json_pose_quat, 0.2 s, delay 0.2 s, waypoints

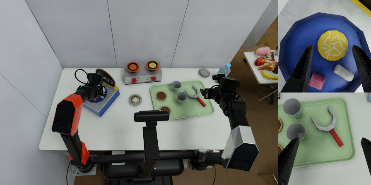R 300 -351 228, 76 -1 -65, -1 -100 0, 86. L 385 273 91, 57 6 -82, 10 -99 0, 56. Camera -169 40 955, 53 -2 -85, -1 -100 1
{"right": {"position": [0.300, -0.351, 0.228], "rotation": [0.002, 0.908, -0.003, 0.418], "gripper": 0.086}, "left": {"position": [0.385, 0.273, 0.091], "rotation": [0.016, -0.953, -0.047, -0.299], "gripper": 0.056}}

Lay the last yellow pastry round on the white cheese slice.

{"right": {"position": [0.300, -0.350, 0.228], "rotation": [0.003, 0.908, -0.003, 0.419], "gripper": 0.085}, "left": {"position": [0.387, 0.273, 0.083], "rotation": [0.016, -0.953, -0.044, -0.298], "gripper": 0.057}}
